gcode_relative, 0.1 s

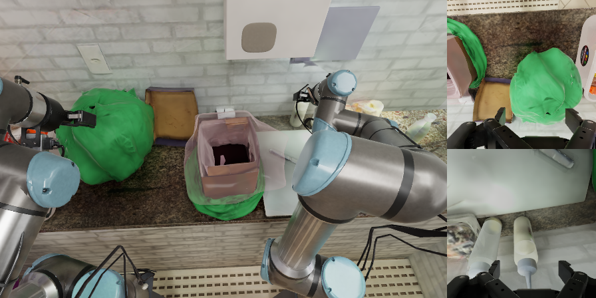R 645 -372 212, 57 -3 -82, 14 99 6, 87. L 373 365 443, 50 -1 -87, 3 100 1, 88. Camera -91 -1 981, 56 -2 -83, -5 -100 0

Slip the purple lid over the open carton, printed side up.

T1 G91 G1 X-11.8 Y0.9 Z12.4 A2.1 B2.3 C-1.3 S87.2
